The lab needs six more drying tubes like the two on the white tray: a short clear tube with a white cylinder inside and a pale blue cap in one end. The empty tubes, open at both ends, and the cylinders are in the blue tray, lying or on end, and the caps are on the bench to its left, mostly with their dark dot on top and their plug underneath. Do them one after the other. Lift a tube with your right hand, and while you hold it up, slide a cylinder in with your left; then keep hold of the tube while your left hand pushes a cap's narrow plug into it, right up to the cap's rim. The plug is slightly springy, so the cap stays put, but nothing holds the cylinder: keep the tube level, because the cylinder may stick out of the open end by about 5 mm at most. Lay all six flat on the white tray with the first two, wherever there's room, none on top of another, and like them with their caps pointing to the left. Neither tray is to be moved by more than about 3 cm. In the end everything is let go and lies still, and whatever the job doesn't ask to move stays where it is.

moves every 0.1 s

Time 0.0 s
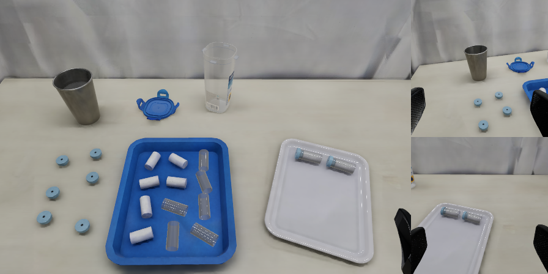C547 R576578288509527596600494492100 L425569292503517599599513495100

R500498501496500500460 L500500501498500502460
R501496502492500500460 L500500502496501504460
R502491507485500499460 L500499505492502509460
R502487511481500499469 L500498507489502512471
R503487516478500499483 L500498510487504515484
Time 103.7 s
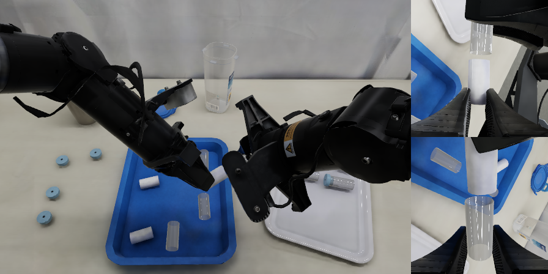C547 R518586316469580550453441566022 L502583303567571479546437438013

R498499500
R497498500
R496498499
R495499499
R494499498
R493499498
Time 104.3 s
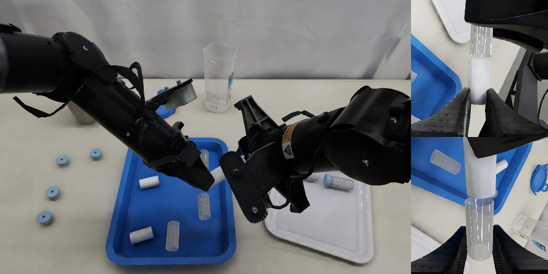C547 R517586316469580551454440566022 L502583303567571479546437438013

R493499497
R492499497
R494500498 L502500502500501499500
R495500499 L504500503501502499500
R497500499 L505501505502503498500
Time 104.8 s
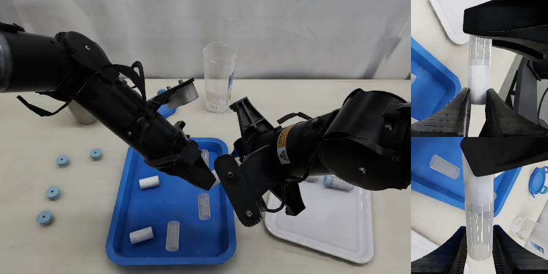C547 R515585315468580551454440565022 L502583304568570478545437437013

R497500500 L506501506502504498500
R498500500 L506501505502503498500
R498500500 L506500505
R498500500 L507500505501501499500
L506501505
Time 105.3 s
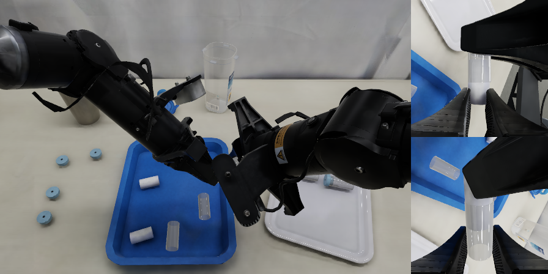C547 R515585315469580551454440566022 L505583306568569477541437434013

L504501503
L502501501
hold
hold
L500500500500500500522
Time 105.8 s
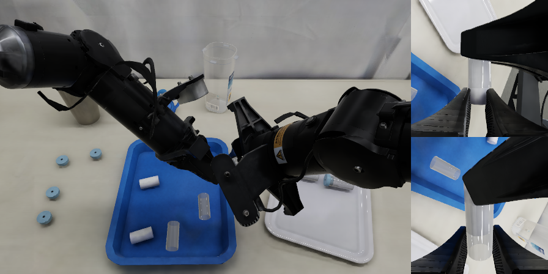C547 R515585315469580551454441566022 L506583306569569477541437434019

L500500500500500500522
L500500501500500500512
hold
hold
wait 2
L493500496
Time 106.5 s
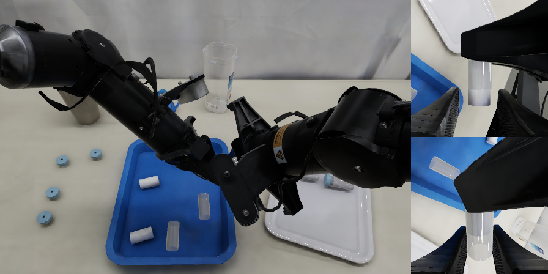C547 R515585315469580551454441566022 L506584306569569477541437434035

L486500492
L473502488499499501500
L464502488500498502500
L461506500500496506500
L461510512500494510500
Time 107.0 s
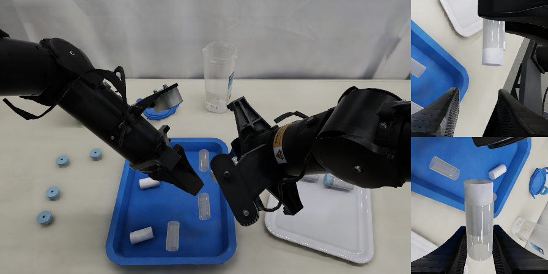C547 R515585315469580551454441566022 L495586304567571478544438436035

L464512518500494512500
R501497500 L465513521500493514500
R501493500 L466513524500492514500
R502490500 L464516527499492515500
R502491500 L474513518499494511500
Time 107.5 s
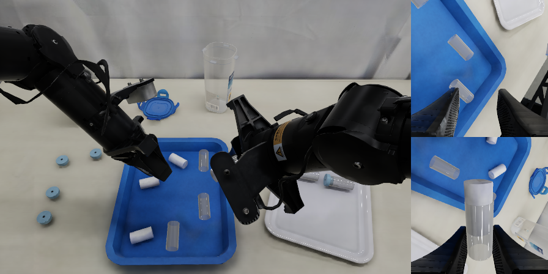C547 R515585315469581550453441566022 L484590313557580483559446440035

R503483500501500501490 L474514519499494511500
R504476500 L471515521499493512500
R505470500 L466517526499492514500
R504477500 L473512519499494511500
R505477499500500502490 L473512519500494511500
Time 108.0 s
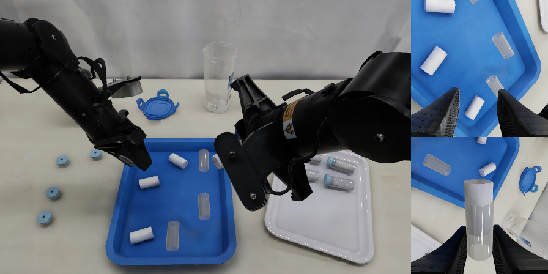C547 R515576315468580551453440565022 L473595322545588487572456446035

R506473499 L470513521500493512500
R506467498501500502490 L466516526500492515500
R505475498 L473512519500493511500
R505476498 L472513519500493511500
R506474498500499501490 L469514522500493512500
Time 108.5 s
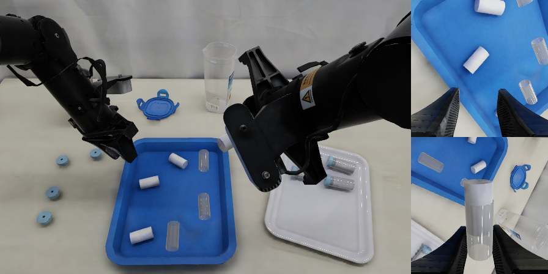C547 R517567315467579552454439564022 L464600331533594491581467452035

R507469498 L464516527501492515500
R505476498 L472511519501494511500
R503487498 L472511519501494511500
R502495498 L470512522501493512500
R502497498 L467514524502492514500
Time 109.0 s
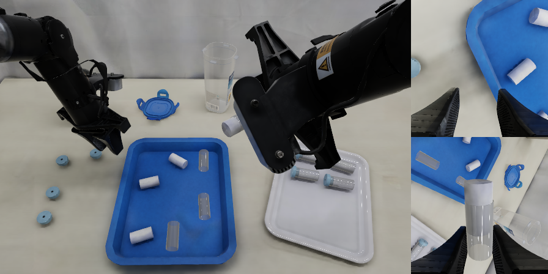C547 R518560315466579551453439564022 L453606340519598494589481458035

R502497499 L471511519501493511500
R502496499 L475509516501494510500
R501497499 L478507515502495508500
R500498499 L479507513502495508500
R500498500 L481506511502496507500
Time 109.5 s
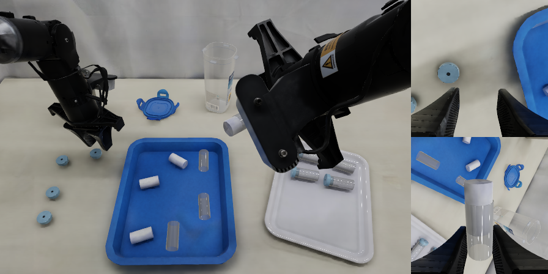C547 R518560315466579551454439564022 L446610346508600496593491464035

L484505510502496506500
L486504510502497505500
L487503510502497505500
L487503509502497505500
L487503509502497505500
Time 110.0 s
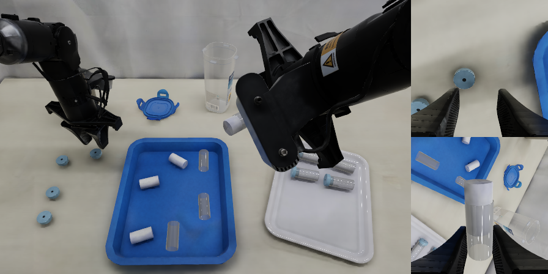C547 R518560315466579551454438564022 L443611348503600497594496466035

L487502508502497504500
L489501506501498503500
L491500504501498503500
L493500503501498502500
L494500501
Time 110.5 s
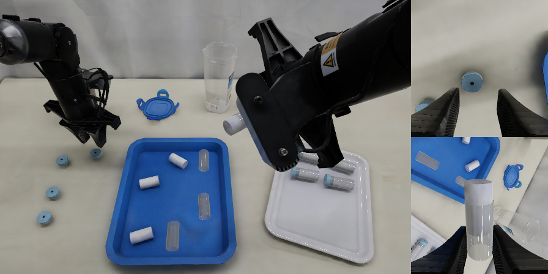C547 R518560315466579551454438564022 L441612350501600498594498467035

L494500501
L494500502
L495500501
L496500501
L498500501
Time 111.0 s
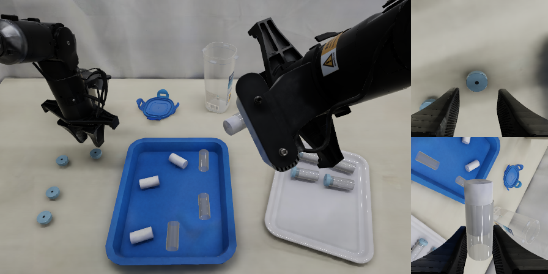C547 R518560315466579551454438564022 L440612350500600498595499468035

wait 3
L500506499
L499512499
L499517499
L500519499
L500517500
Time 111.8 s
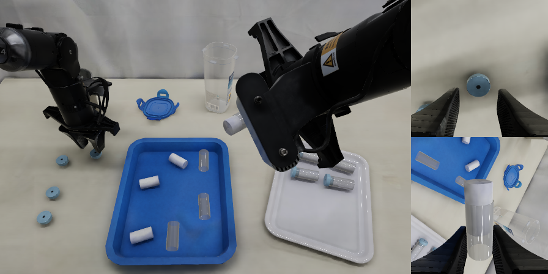C547 R518560315466579551454438564022 L439616349500600498595499469035

L500514500
L500510500
L501510500
L501510500
L501511500
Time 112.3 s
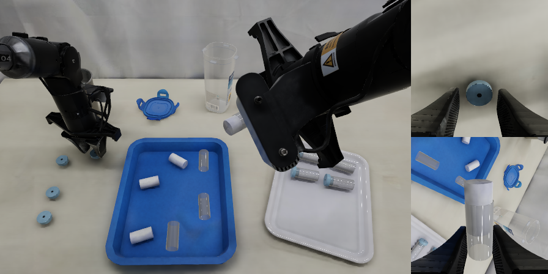C547 R518560315466579551454438564022 L439620349500600498595500469035

L501510500
L501507500
L501504500
L501503500
L501502499
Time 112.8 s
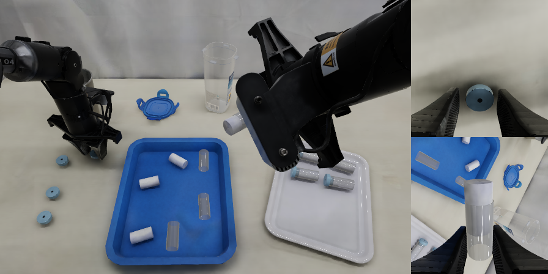C547 R518560315466579551454438564022 L439622349500600498595500469035

L501502499
hold
hold
hold
L500500500500500500464
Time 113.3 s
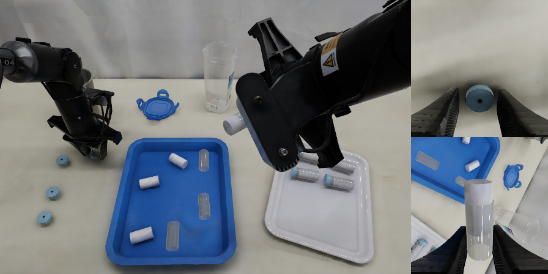C547 R518560315466579551454438564022 L439622349500600498595500469030

L500500500500500500464
L500500500500500500476
L500500500500500500477
L500500500500500500477
L501492500
L501484500
L509472501505501500490
L517460504511501500490
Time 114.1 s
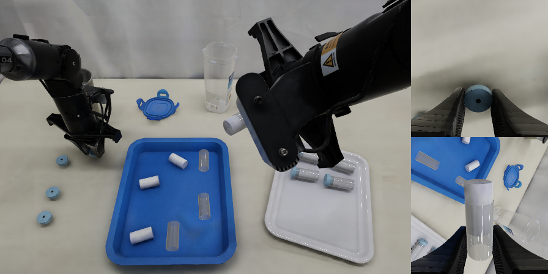C547 R518560315466579551454438564022 L440619349500600500595500468024

L531455504518502499490
L541457503522502498490
L546459501525502496490
L547459498525502494490
L547457494525503491490
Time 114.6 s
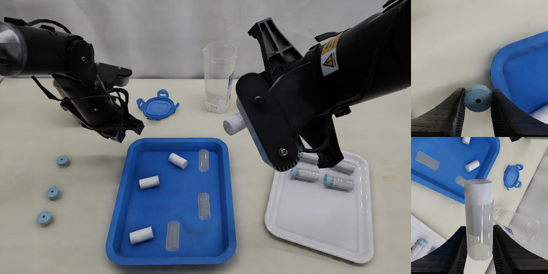C547 R518560315466579551454438564022 L457604348504596527594506465024

L547456491525503489490
L547455486524504487490
L547455482522505485490
L545455477521506483490
L543455474520507482490
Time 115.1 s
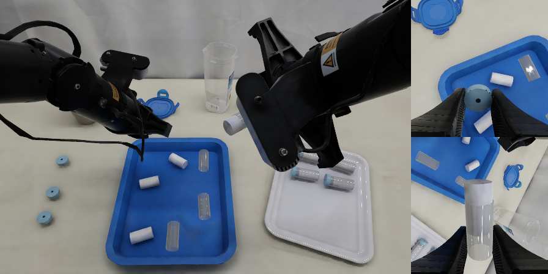C547 R518560315466579551454438564022 L475589339523582553591500459024

L541455469518508480490
L540455466516508479490
L534459466514508480490
L529463468511507482490
L523467471509506483490
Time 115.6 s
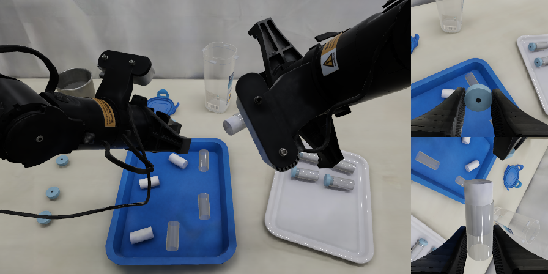C547 R518560315466579551454438564022 L489576325547563562584488447024

L520468470508507483490
L519468468508507482490
L517470469507507483490
L515469467507509483490
L514469465507509483490
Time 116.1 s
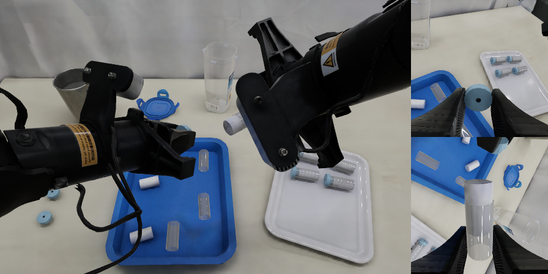C547 R518560315466579551454438564022 L495568312564546561575477438024

L512471466506509484490
L514472469505509484490
L516473474504508484490
L513478481503506488490
L514483493502503492490
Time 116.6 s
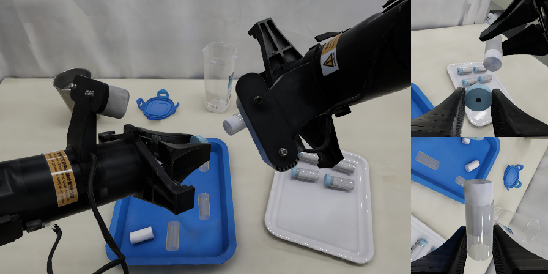C547 R518560315466579551454438564022 L500561301577532555564469430024

L515487502501501495490
L515489507501500496490
L515491508501500496490
L512492506501501497490
L511492505501501497490
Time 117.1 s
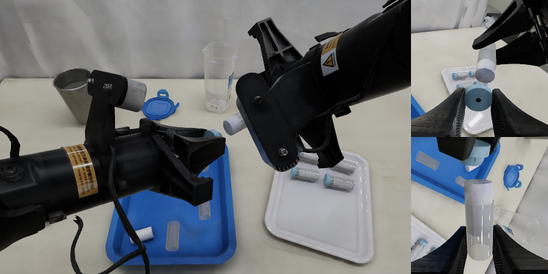C547 R518560315466579551454438564022 L504560303578530555563467429024

L510492505501500497490
L511492506501500497490
L511492506
L510491505
L507491503
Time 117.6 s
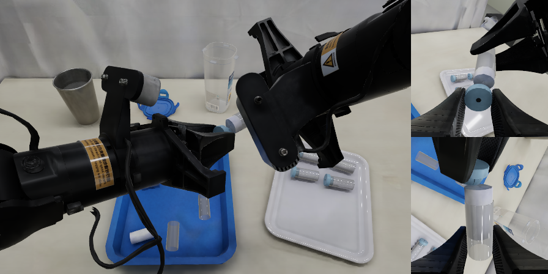C547 R518560315466579551454438564022 L507560305578530555562467429024

L505492502
L504493502
L504492501
L504492501
L503493501
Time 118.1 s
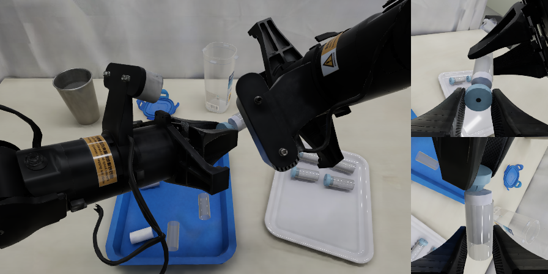C547 R518560315466579551454438564022 L508559305578529555562466429024

L502496501
hold
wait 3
L500500502
L501500504500500502490
L502500504
